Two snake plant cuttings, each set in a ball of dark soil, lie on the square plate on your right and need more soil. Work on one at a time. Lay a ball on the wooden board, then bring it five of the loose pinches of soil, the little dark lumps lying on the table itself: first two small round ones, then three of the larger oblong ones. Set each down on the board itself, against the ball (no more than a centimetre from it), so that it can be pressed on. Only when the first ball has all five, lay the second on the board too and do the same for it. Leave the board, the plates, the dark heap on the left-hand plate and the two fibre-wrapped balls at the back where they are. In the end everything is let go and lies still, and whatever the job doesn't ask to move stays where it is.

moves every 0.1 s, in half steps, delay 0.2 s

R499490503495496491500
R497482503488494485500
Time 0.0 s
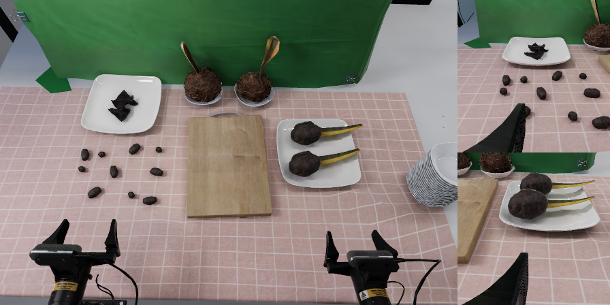C560 R574687305500531595600496502100 L426681308501522597600501498100

R495456515475484464500
R494438525462476446500
R489430548452462430500
R485432567448452423500
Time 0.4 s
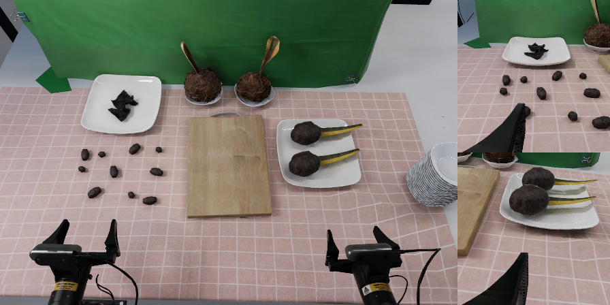C560 R573681307498542591598482510100 L426681308501522597600501498100

R482448589445442422500
R481462602445438426500
R476488614443428433500
R472508620443424441500
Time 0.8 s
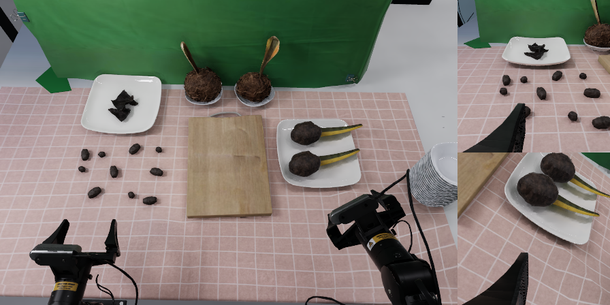C560 R570671320498569573573452548100 L426681308501522597600501498100

R466536622444418448500
R464556623444416454500
R463578613445414464495
R462592602447414470495
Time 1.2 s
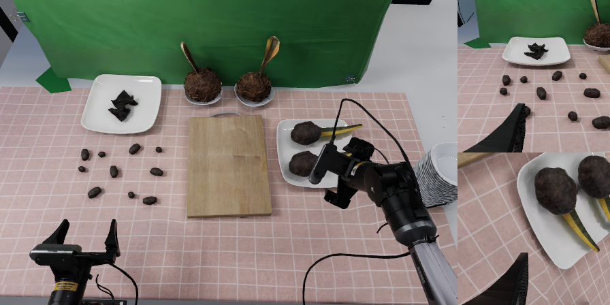C560 R566675342497590544528458586100 L426681308501522597600501498100

R466594578453424480500
R471588557461436486500
R480562533472454493500
R485542518480468497500
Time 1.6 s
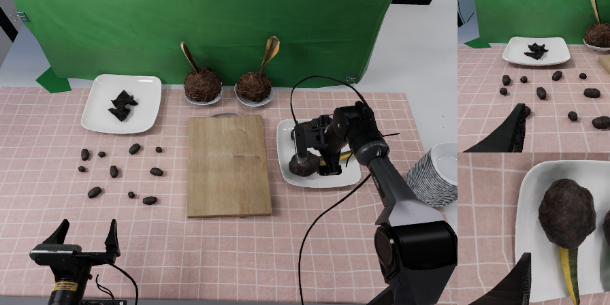C560 R561689357497598520487479597095 L426681308501522597600501498100

R491520503487484500500
R493506498494492500500
R494500494
R494498496
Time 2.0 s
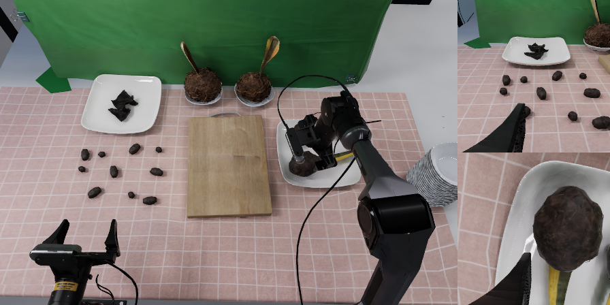C560 R560697361497599510471489595095 L426681308501522597600501498100

R496500495
R496500495
R496500495
R497500497
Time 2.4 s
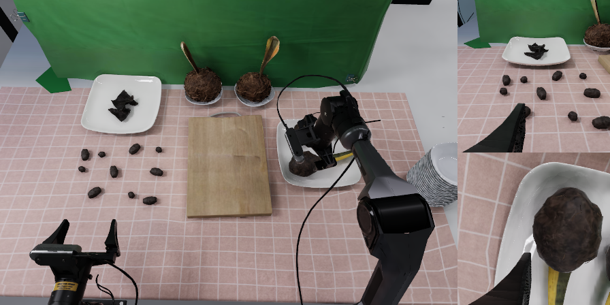C560 R559697361497599510470489595095 L426681308501522597600501498100

hold
hold
hold
R501510497498500501500
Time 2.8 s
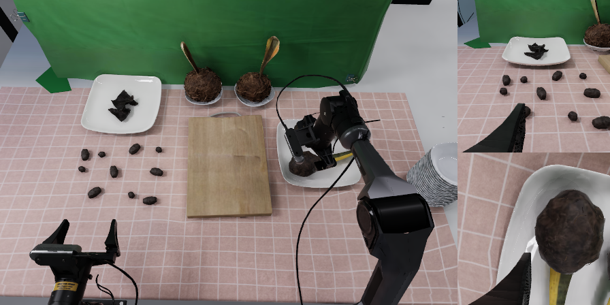C560 R559697361497600509470490595095 L426681308501522597600501498100

R501522496496502501500
R501548496492504501500
R501574497487508500500
R503580501491508499500
R503574503496506499500
R501552504
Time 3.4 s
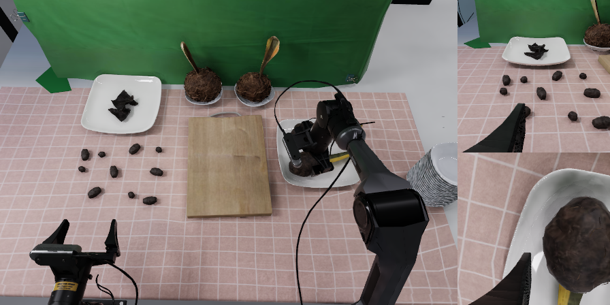C560 R559706359497600502470497595095 L426681308501522597600501498100

R502536506
R501520504
R501510502
R503506501
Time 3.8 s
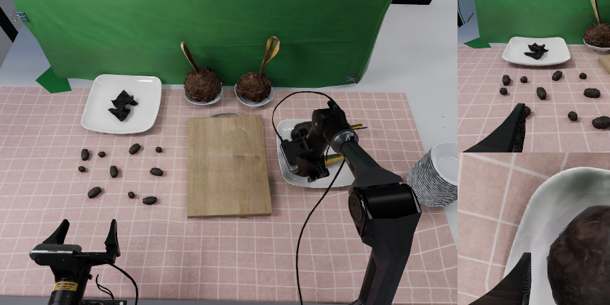C560 R559713360497600501471498596095 L426681308501522597600501498100

R503506501
R502506499
R502506499
R503504501
hold
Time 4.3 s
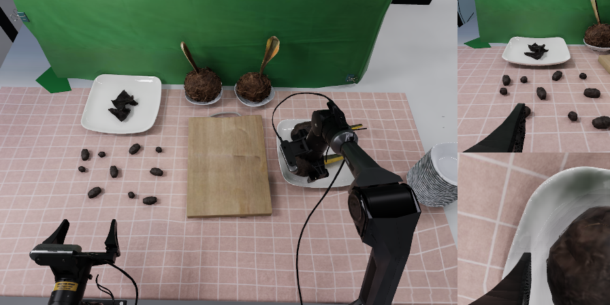C560 R559713360497600501471498596095 L426681308501522597600501498100

hold
hold
hold
R500498500500500500461 L496492506493498498500
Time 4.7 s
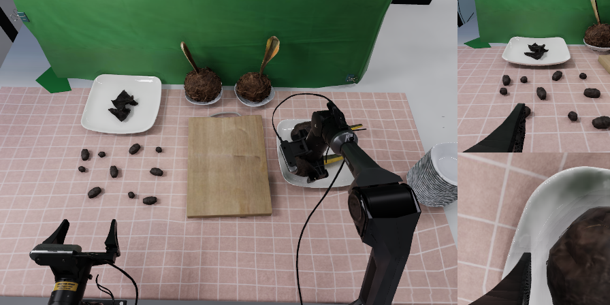C560 R559713360497600502472497596095 L426681308501522597600501498100

R499498503500500500461 L492486513484494497500
R499498503500500500477 L477470544465486491500
R501498502500500500489 L464460572449478486500
R501498502500500500491 L452472604441472483490
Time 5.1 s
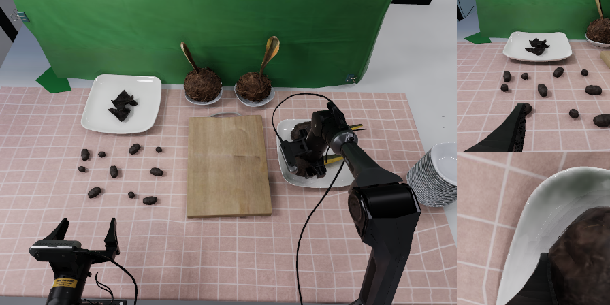C560 R559713360497600502472497596067 L425681310500529596600501500100

R499496503502500499491 L444494624440470481490
R499482503502500499491 L437528628443470484484
R501470502 L434548627447472487488
R483430495504498501490 L434570614453474487484
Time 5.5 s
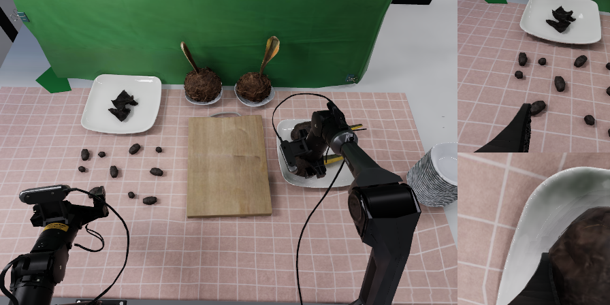C560 R559713360497600502472497596066 L416678329490563577598494518085

R466392487506496500490 L435584605456474488489
R419384469509488501490 L438596589460476489484
R380390455511482502490 L439600581463476492488
R354424441510476503490 L446592559470480493484
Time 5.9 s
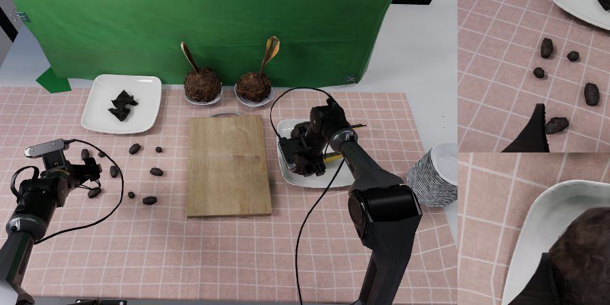C560 R554704358497600502471497596066 L406692347486583555594494533064

R346448435507476502490 L456580545476484493489
R347472437505478502490 L468556528484488497495
R349488438505478502490 L477538519489492498500
R370510450504482501490 L486518509493494498500
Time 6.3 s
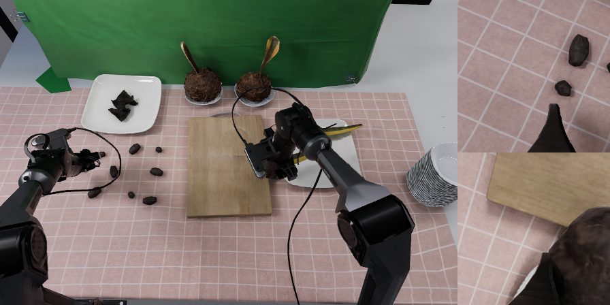C560 R527697347494600503458495590066 L399707355484590540591497542049

R388532459501484497490 L491508505
R424548478501490497490 L494502502
R453552493501496497490 L496500501
R479536505 L496500501
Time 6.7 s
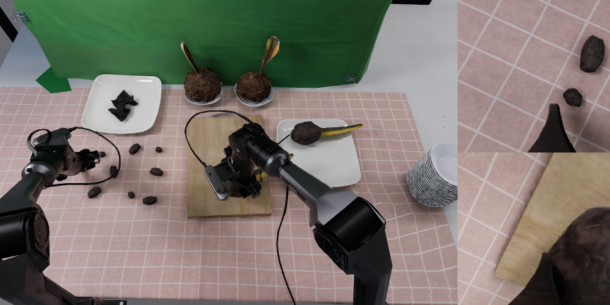C560 R509702338496600500449498586066 L398710356484591537590498544049

R493522509 L496500501
R500504511
R499500509506498500490
R499498509506498500490
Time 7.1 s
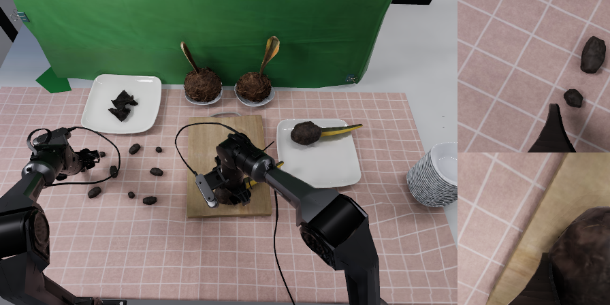C560 R505710337497600499449500586066 L397710357484592537589498545049

R499500509507498502490
R499500509505498502490
R499498509
R499498509
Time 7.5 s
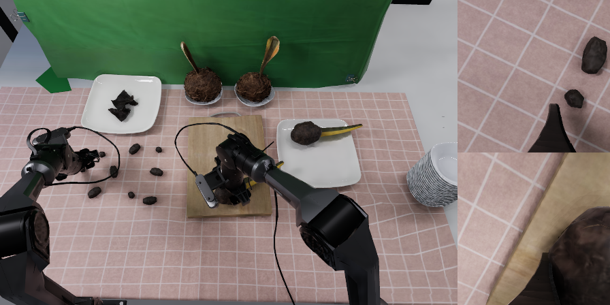C560 R505710337497600499449499586066 L397710357484592537589498545049

R499500509
R499498509
R498498507
R496498508
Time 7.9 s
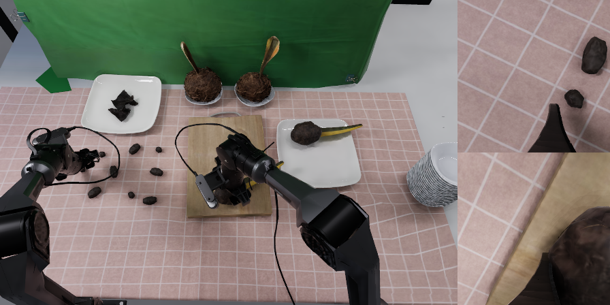C560 R505710337497600499449499586066 L397710357484592537589498545049

R496498506
R498500505
R498500505
R498498505
R498498505
R498500505
R498500505
R498500505
R498498505
R498498505
R498500505
R498500507502500499520 L498508501503500501485
R500500511502502499520 L495518504503500501485
R502500506499502498512 L494536508502500499493
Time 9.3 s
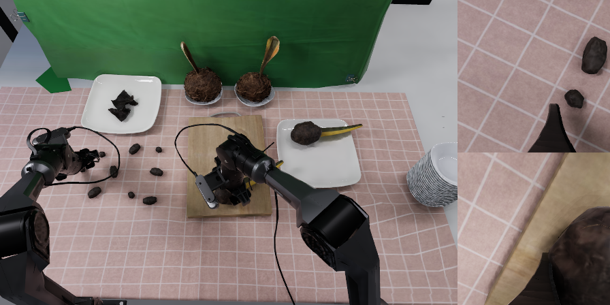C560 R505710337496600501448497585073 L397710357484592537589498545042

R511500494494502496500 L496554508
R512484492494502496500 L498550505
R511470490495502498500 L499538503
R518428492501506502500 L501520502
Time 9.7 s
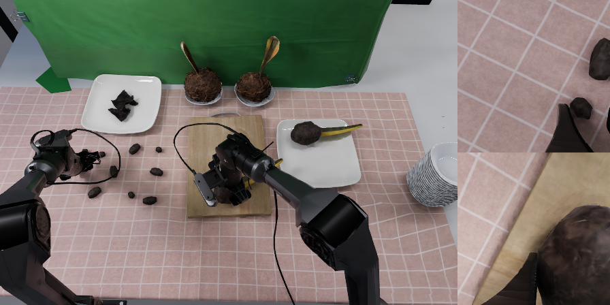C560 R503709339495600504447494585086 L396716358484592537589498545035

R526390491507508508500 L502508499
R563374512508516510500 L501506497
R596382532505522509500 L503504497
R627422549498528505500 L503504497
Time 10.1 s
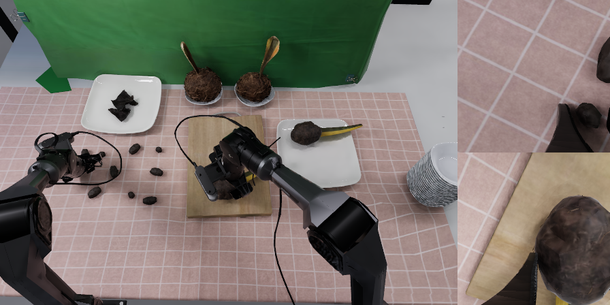C560 R504695344487598514450481585086 L396718359484591537589498545035

R639454553493528505500 L503504497
R642480554491528505500 L501504497
R638492556492526507500
R632504557492524507505
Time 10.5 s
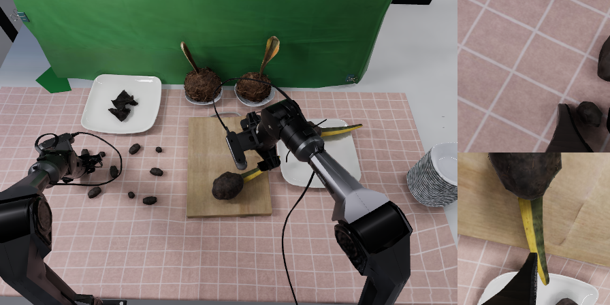C560 R523685358485596524463473589086 L396718358484591537589498545035

R626516564492522507505
R620538564490520508500
R615548562487518507500
R591558549486514507500
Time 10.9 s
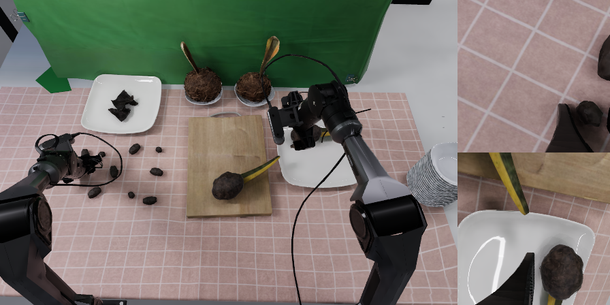C560 R549685376486594531478466592090 L396719358484591537589497545035

R569562535486512509500
R533556510486506509500
R510548492487502507500
R493530481486500507500
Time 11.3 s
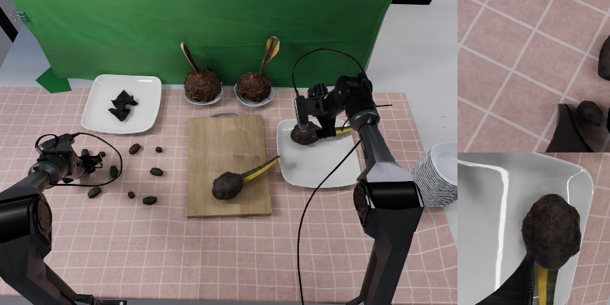C560 R565694388487593533486465592090 L396719358484591537589497545035

R488522472484500508500
R489518468481502507500
R489516468483502506500
R488516466483502506500
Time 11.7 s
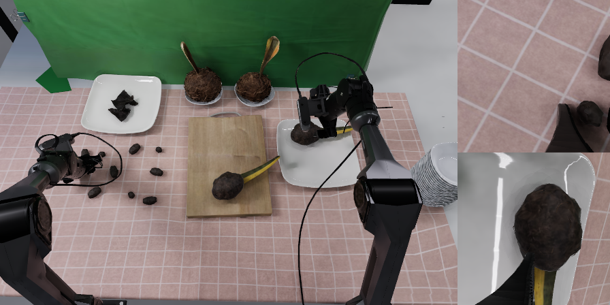C560 R565695390487593535485463592090 L396719358484591537589497545035

R488516466483502506500
R489514470483500506500
R491508474487500505500
R495504480491500503500
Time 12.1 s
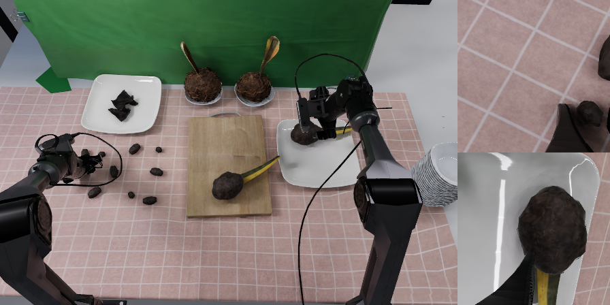C560 R565697388485593533486465593090 L396719358484591537589497545035

R499502490
R499500496
hold
hold
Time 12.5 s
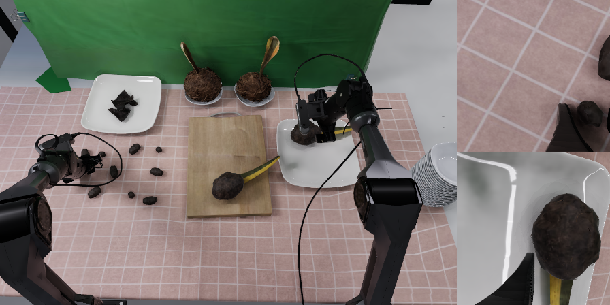C560 R564697386484595528486469594090 L396719358484591537589497545035

L500498500500500500472
L500498500500500500472
L502498499500500500486
L500498500500500500493
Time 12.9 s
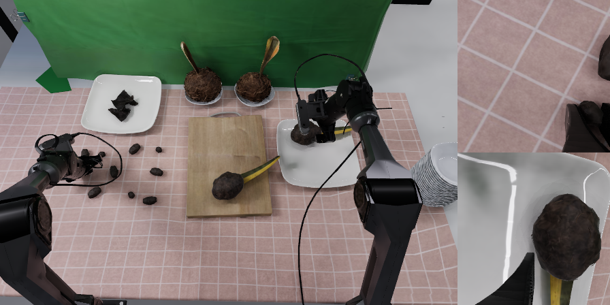C560 R564697386484595528486469594090 L396719358484591537589497545018

L502482499500500500493
L504470499500500500493
L533448486498508501490
L567430479500516500490
L609432466500526500490
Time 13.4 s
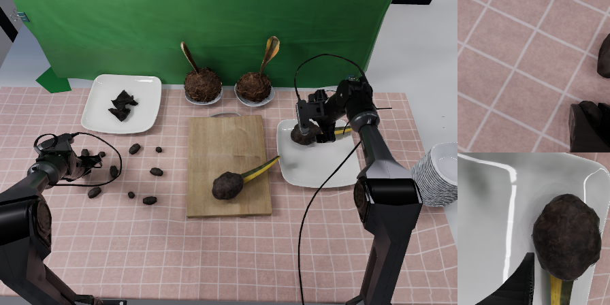C560 R564698386484595528486469594090 L396716357484592537589498545015

L638446454498534501490
L654462444497540499490
L655470441497542499490
L655478441498546501490
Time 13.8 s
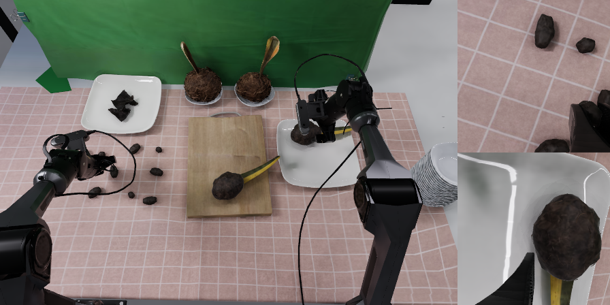C560 R564698386484595528486469594090 L414706353489591540595498530015

L656482443498548501490
L656488443498550501490
L654492444498552501490
L654498444498552501490
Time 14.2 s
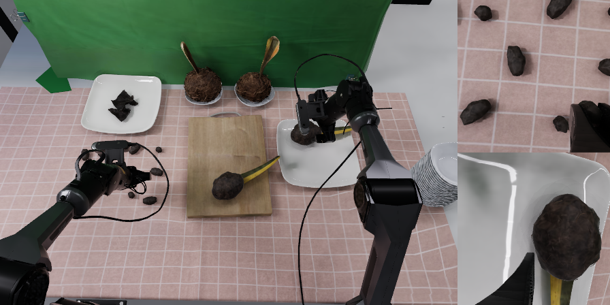C560 R564697386484595528486469594090 L440702344501591541600497503014

L654502444501552502490
L652508449501548502490
L652516457501546502490
L641526472500538500490
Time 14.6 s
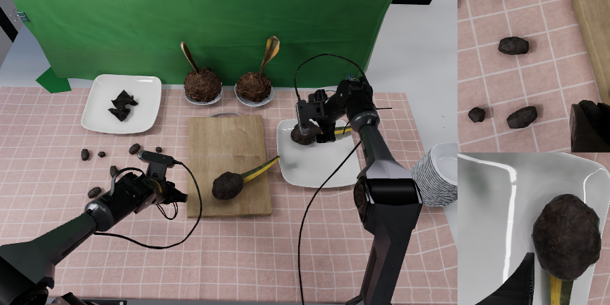C560 R564697386484595528486469594090 L469702333515591538595498469013

L629532482502532499490
L598536502503520497490
L572538517503512497490
L546530522
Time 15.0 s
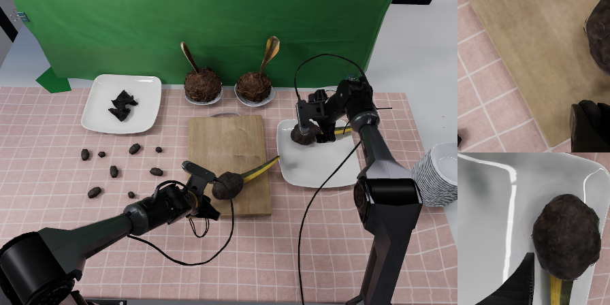C560 R564697386484595528486469594090 L488707329520592534588498452013

L531520521
L520508514
L514500510
L512498509
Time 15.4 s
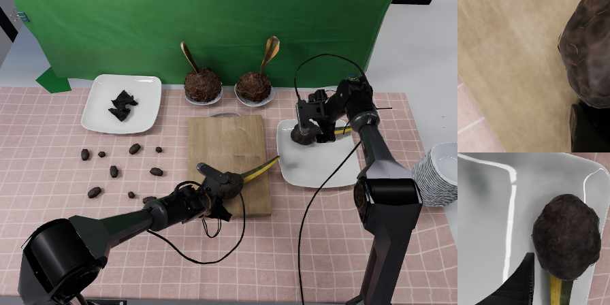C560 R564697386484595528486469594090 L494713331522592533586498449013

L511498507
L508498506
L508498506
L508498504
L505498502
L504498501
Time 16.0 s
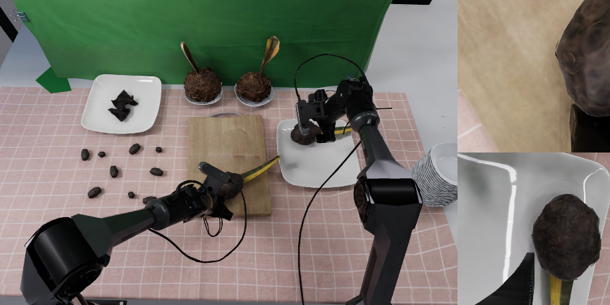C560 R564697386484595528486469594090 L495713332522591534586498449013

L503498501
L503500501
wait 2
L503498501500500500515
L503498501500498500515
L502496499500500500511
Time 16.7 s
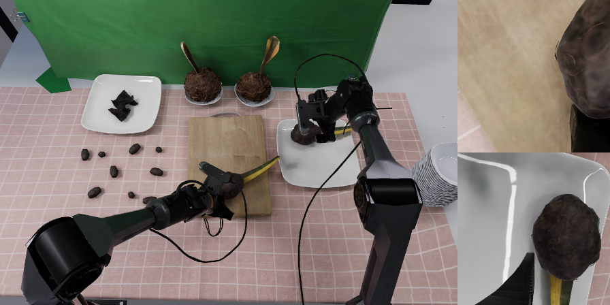C560 R564697386484595528486469594090 L495713332522591534586498449015

L499492496
L492478490
L488464485
L464430476498494501500
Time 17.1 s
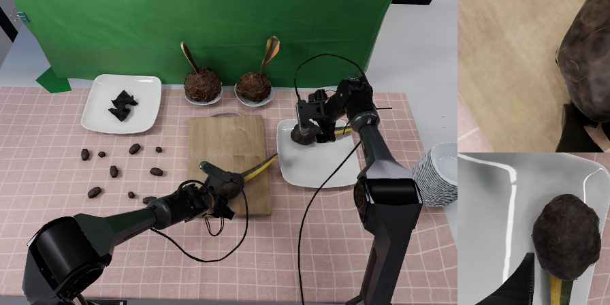C560 R564697386484595528486469594090 L496713333523591534586498449027

L439404471498486501500
L388420482494458502505
L347450494492434503505
L318492506491410503508
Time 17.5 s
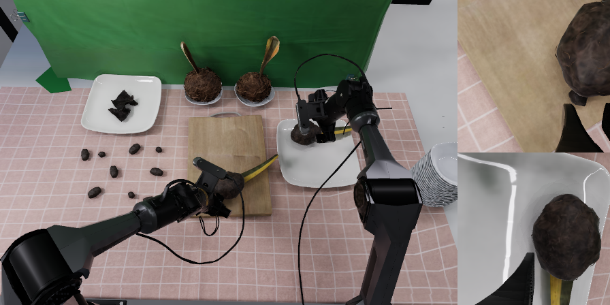C560 R564697386484595528486469594090 L492701331523590537588498452028

L307518512491400505507
L310536515493394505509
L316546513494394502506
L342552509496408501508
